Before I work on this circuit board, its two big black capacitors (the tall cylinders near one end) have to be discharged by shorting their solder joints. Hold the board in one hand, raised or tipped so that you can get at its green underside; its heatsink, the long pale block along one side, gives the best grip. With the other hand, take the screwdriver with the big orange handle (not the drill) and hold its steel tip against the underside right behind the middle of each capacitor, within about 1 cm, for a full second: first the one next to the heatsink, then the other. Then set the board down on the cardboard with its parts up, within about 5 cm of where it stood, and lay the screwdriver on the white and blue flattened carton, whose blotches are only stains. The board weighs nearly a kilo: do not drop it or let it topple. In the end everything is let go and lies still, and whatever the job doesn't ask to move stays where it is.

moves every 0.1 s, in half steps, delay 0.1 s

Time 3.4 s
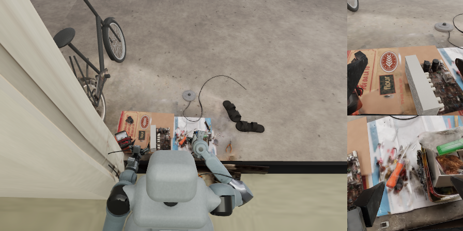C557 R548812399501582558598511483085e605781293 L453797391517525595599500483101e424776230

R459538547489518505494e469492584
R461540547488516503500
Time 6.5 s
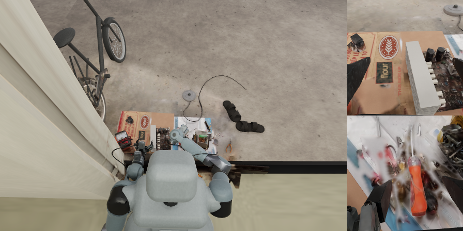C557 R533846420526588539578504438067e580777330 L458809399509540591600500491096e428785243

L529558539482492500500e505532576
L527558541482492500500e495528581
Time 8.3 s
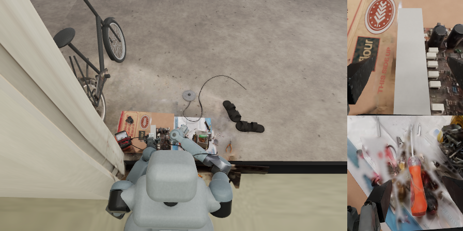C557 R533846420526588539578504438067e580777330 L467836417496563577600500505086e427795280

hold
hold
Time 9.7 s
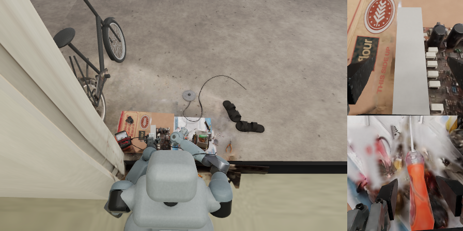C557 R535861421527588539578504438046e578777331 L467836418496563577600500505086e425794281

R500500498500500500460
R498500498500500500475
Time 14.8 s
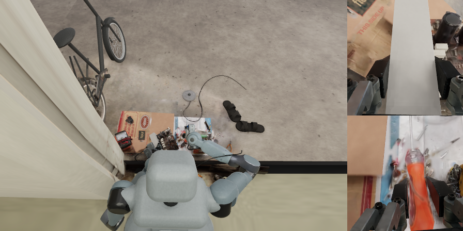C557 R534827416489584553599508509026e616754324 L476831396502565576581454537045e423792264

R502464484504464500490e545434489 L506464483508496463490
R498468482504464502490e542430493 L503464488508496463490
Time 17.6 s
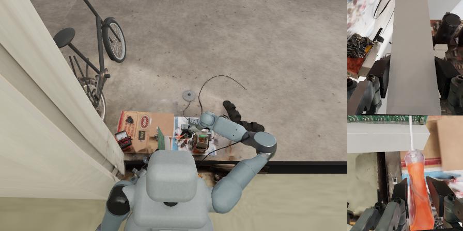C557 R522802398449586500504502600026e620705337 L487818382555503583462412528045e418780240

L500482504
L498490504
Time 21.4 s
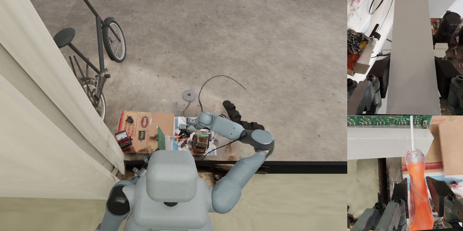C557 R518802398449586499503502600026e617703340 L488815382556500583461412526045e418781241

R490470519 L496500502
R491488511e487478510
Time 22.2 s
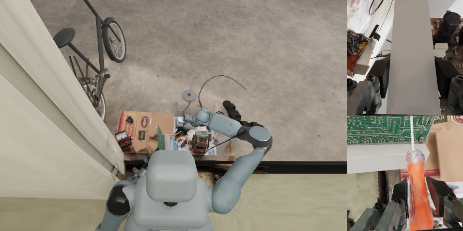C557 R512798400449586500503502600026e613699343 L487815382556500583461412526045e418781241

R496506504e489486507
R500506504e491484505
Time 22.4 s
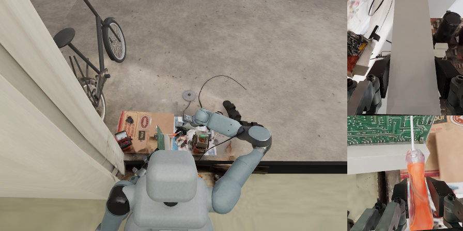C557 R511798400449586500504502600026e613698344 L487815382555500583461412526045e418781241

R506504503 L504500498
R506502503 L504500498
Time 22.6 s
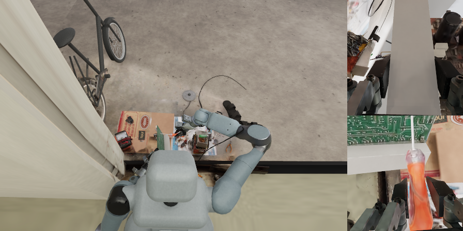C557 R511798400449586500504502600026e612697344 L486815383555500583461412526045e418781241

R506502503 L504500498
R504502504 L504500498
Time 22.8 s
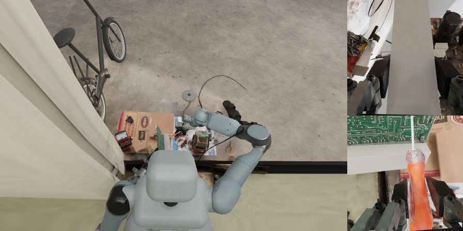C557 R511798400449586500504502600026e612697344 L487815382555500583461412526045e418781241

R504502504
R504500504
R502500504
R502500504
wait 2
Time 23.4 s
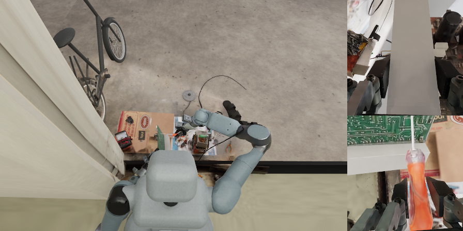C557 R512798400449586500504502600026e612697344 L487815382556500583461412526045e418781241

hold
R506498503
R512498503
R512504503
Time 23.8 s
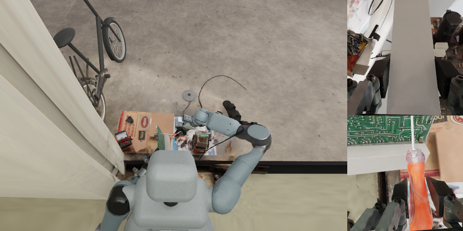C557 R512798400449586500504502600026e612697344 L487815382556500583461412526045e418781241

R510512501
R506512499
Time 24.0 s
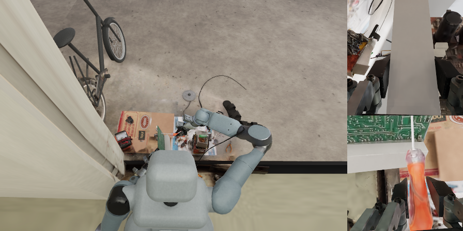C557 R513798400449586500504502600026e612697344 L487815382556500583461412526045e418781241

R502510498
R496508500e491490505
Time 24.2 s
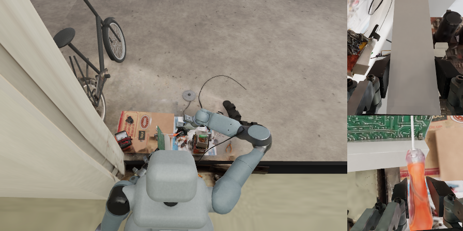C557 R513799400449586500504502600026e612697344 L487815382556500583461412526045e418781241

R494506499e489486507
R496504498
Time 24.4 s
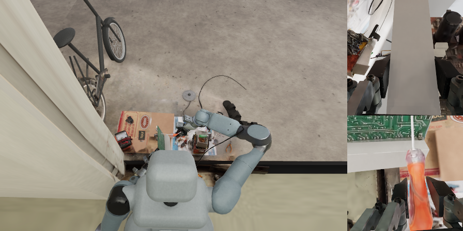C557 R513800400449586500504502600026e612696344 L487815382556500583461412526045e418781241

hold
hold
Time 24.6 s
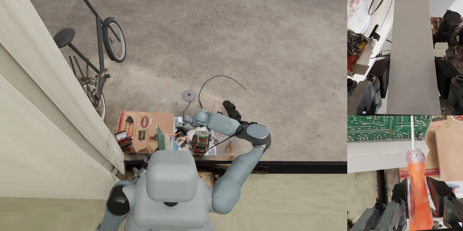C557 R512800400449586500504502600026e611696345 L487815382556500583461412526045e418781241

hold
R498502498
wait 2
R498502498e492488503
Re492486503
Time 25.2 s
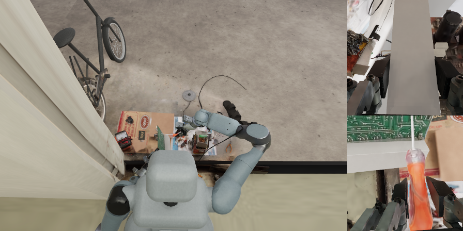C557 R512800400449586501504502600026e611695345 L487815382556500583461412526045e418781241

hold
hold
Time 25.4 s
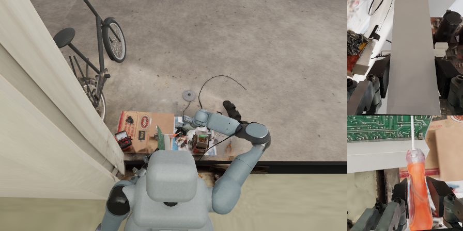C557 R512801400449586501504502600026e610694345 L487815382556500583461412526045e418781241

hold
hold
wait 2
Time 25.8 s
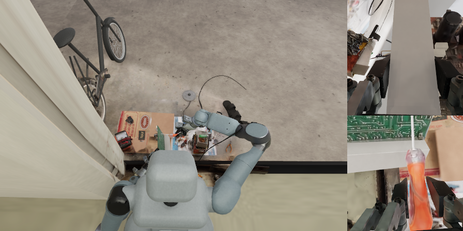C557 R512801400449586500504502600026e610694345 L487815382556500583461412526045e418781241

R496500498
R494500499
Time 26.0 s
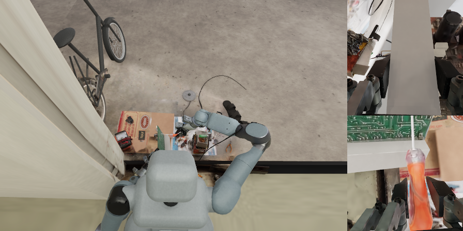C557 R512801400449586500504502600026e610694345 L487815382556500583461412526045e418781241

R494500499
R496500498
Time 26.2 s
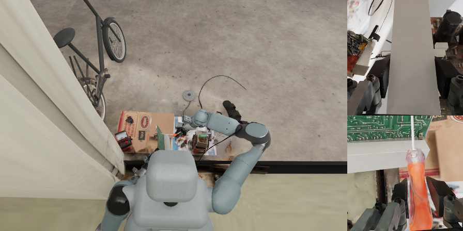C557 R512801400449586501504502600026e609694345 L487815382556500583461412526045e418781241

R496500498
R496500498
R496500498
R496500498
R496500498e492490503
R496500498e492488503
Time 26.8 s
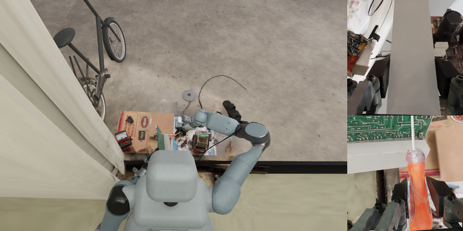C557 R511801400449586501504502600026e609694346 L487815382555500583461412526045e418781241

hold
R496498498
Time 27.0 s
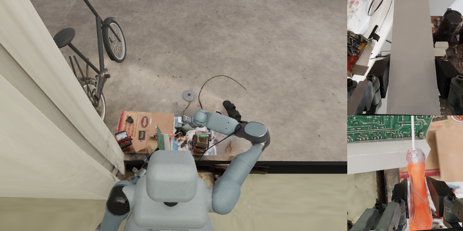C557 R511801400450586501504502600026e608693346 L487815382555500583461412526045e418781241

hold
hold
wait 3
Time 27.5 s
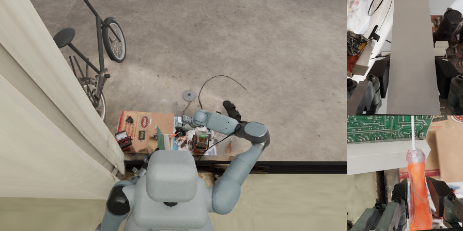C557 R511801400449586501504502600026e608693346 L487815382555500583461412526045e418781241

hold
hold
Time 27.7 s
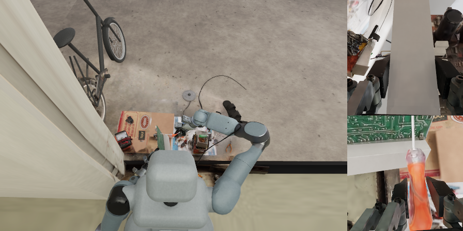C557 R511801400449586501504502600026e608693346 L487815382556500583461412526045e418781241

hold
R517494504
R533488506
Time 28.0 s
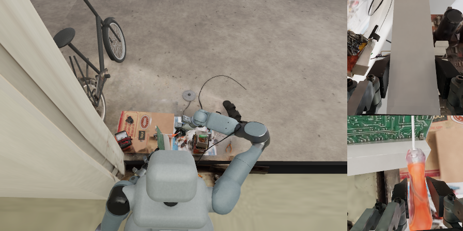C557 R511800400449586500504502600026e608692346 L487815382556500583461412526045e418781241

R544506519500510500490 L494500499501500508490
R548528531502518500490 L482498502504502516490
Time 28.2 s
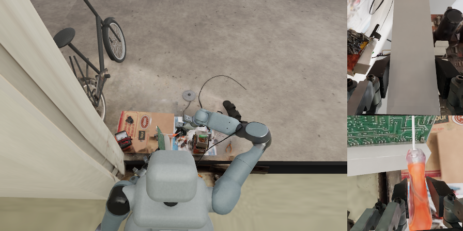C557 R513799400448585500504502600026e610692345 L488815382556501583462411527045e417780241

R546546531500524500490 L474496501507504523490e460482506
R544552533498528500490 L470494501509502529490e456480505
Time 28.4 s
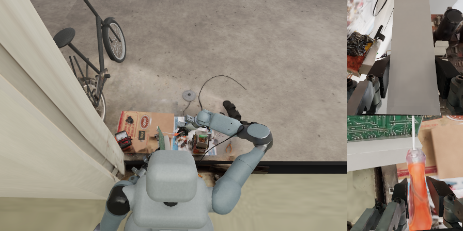C557 R516802402447585504510502600026e612694343 L486816381558503582469409526045e415779241

R540558532498532500490 L472492499512502533490
R536562530500534498490 L473488497512504535490
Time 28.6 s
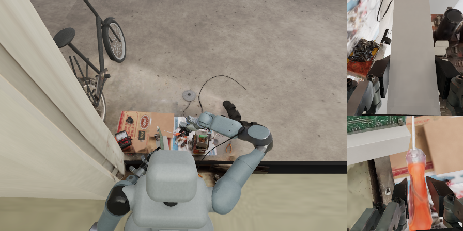C557 R518807405447584508519503598026e613697343 L484816381558508581480405523045e410777241

R529560523498532496490 L472486499512502535490
R522556518498530498490 L472486501514500535490
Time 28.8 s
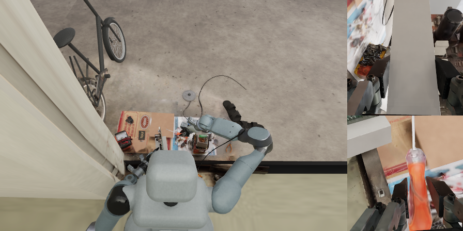C557 R521812408448584514531503595026e614701342 L482816380559512580494402520045e407775241

R520554520498530498490 L476486501514500535490
R520556516498532496490 L474486503514500537490
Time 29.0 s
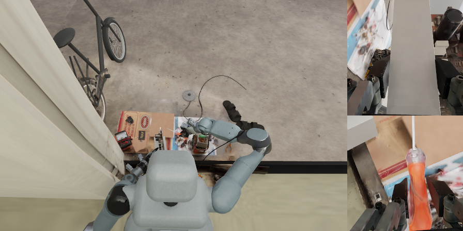C557 R521817410450584519541503591026e614704343 L480815380558516580507401515045e404772240

R518552518498532496490 L476484505516500536490
R513550513498530496490 L476484505516498534490e491486491
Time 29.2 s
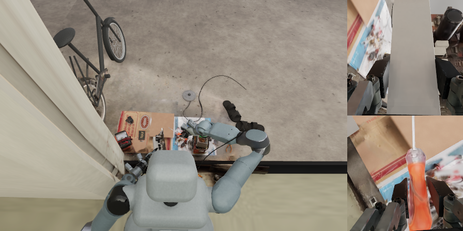C557 R523822412453585525551504586026e614708343 L478815379556520580521403510045e402770240

R514550515498530496490 L479488506514498535490e495488491
R513548513498530496490 L479488508514498535490
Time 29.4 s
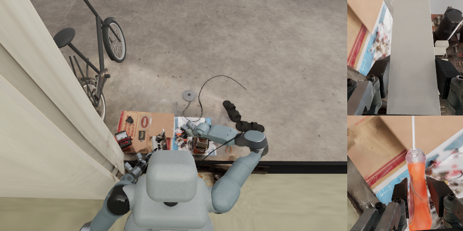C557 R523827413456585529561504579026e614712343 L477815379554524581534406505045e400769239

R514546515498530496490 L479486512514496537490
R514544517498530496490e481524514 L479488512514496537490
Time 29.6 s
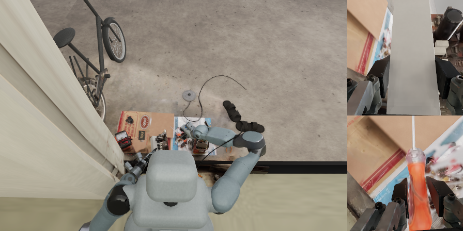C557 R523831414460586533569505572026e613715344 L475814380550528582547412501045e400768239

R514542517498530496490e479522514 L483490514514498535490
R518542518497528494490 L484494516512496535490
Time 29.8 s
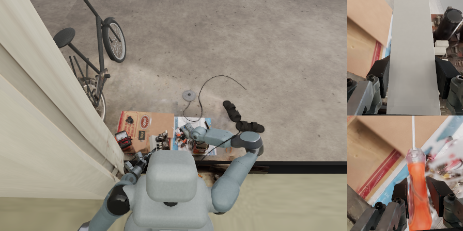C557 R523835416464586536576505564026e611718346 L473814380546531583558419498045e399767240

R518540516498528496490 L482494522512494535490
R516534518500528496490 L485492526512496535490
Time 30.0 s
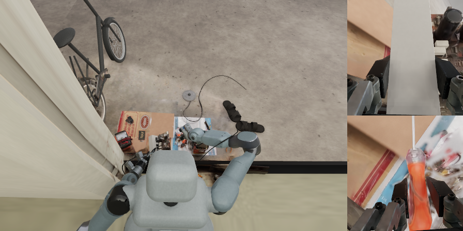C557 R523839417468587538583505556026e609721347 L472816381541534585569428496045e398768241

R516532516500526496490 L485496532510496537490
R514532515500522496490 L486500536510494537490
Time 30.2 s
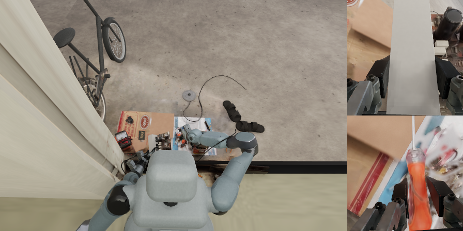C557 R524841418473587541588505548026e607724348 L471817383535537586579438495045e398769243

R518530514498522496490 L487506542508492535490e525538529
R518528516498522496490 L487512548504490536490
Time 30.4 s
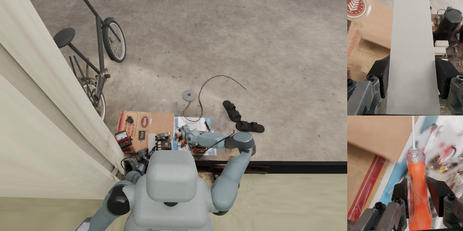C557 R524844419476587542591505541026e605726349 L470818386529540587587451494045e399772246

R518526518500520498490 L484524556500488536490
R518528514500518498490 L485526564498488534490
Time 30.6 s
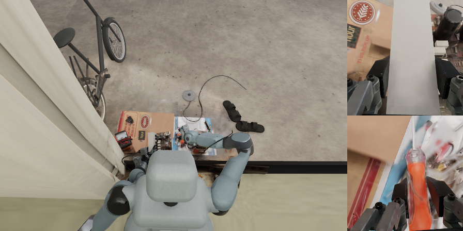C557 R524846420479588544594505534026e603729349 L469821391520544588593463497045e403777250

R519526512500516496490 L486532568493486529490
R515522510500514496490 L488534568493484523490
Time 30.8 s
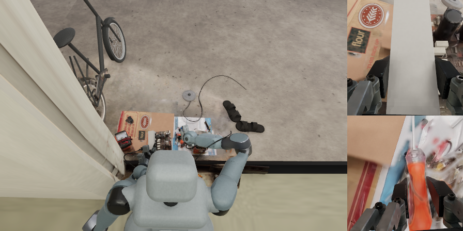C557 R524849421482588544596505528026e602731350 L468825396511548587597475501045e407782256

R515518510500510498490 L488526558494488519490
R517520510500508498490e497522494 L488530556492488515490
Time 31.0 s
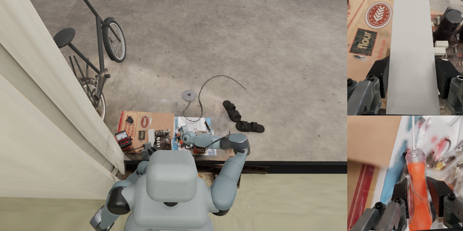C557 R524850421484588545597505524026e601733350 L467829402504552585598483506045e413787263

R519522510500510496490e495524494 L485536562490484515490
R517522508500510496490 L487534560489484513490
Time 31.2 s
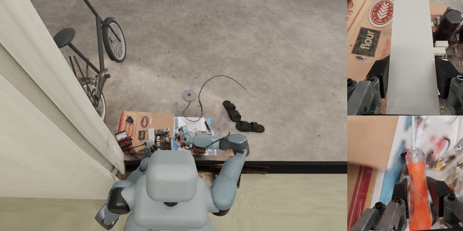C557 R525852422485588545598505521026e600735350 L467833407498556583599489510045e418791269

R515522506500508498490 L486534554489486511490
R517522508502506498490 L485534548491486507490
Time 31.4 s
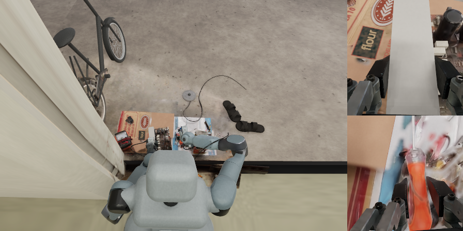C557 R524854422487588546598505518026e599737350 L467837412492560580599494515045e424794275

R517522506500504496490 L489530542492488505490e511504565
R517516504 L489516525496492504490e486496552
